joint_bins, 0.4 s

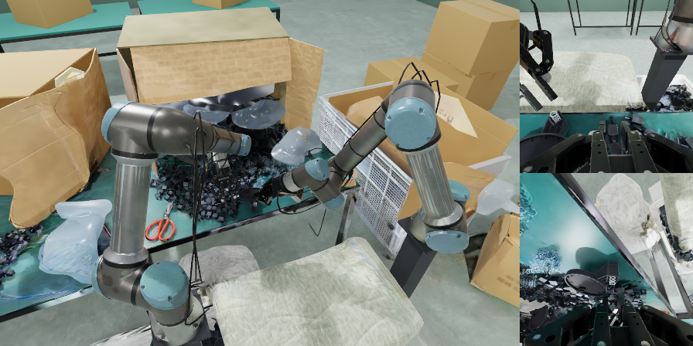R joints 137 -60 124 -201 -88 -7, 336 95 83, 48 55 -68, -80 59 -8, 18. L joints 51 -58 97 -91 -116 -29, 371 196 48, -70 0 -71, 0 100 0, 27. Camera -512 412 1005, 70 -27 -66, -36 -93 0

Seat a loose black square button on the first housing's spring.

124 125 128 134 139 114 1 128 128 128 128 128 128 79
